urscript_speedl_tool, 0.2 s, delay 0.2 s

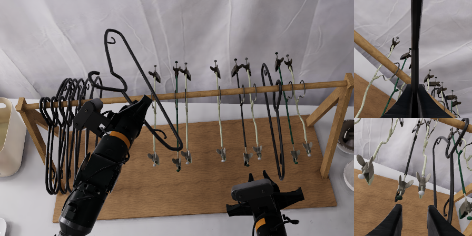R 131 767 337, 0 35 93, 96 -28 10, 25. L -141 629 457, 16 39 91, 64 -74 21, 3. Camera 1075, -6 83 56, 100 8 0

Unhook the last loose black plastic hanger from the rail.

speedl(in_tool([-0.059, 0.060, 0.008, -0.09, -0.09, 0.26]), a=5) # right
rq_move(188) # right
speedl(in_tool([0.000, 0.000, 0.000, 0.00, 0.00, 0.00]), a=5) # left
rq_move(255) # left
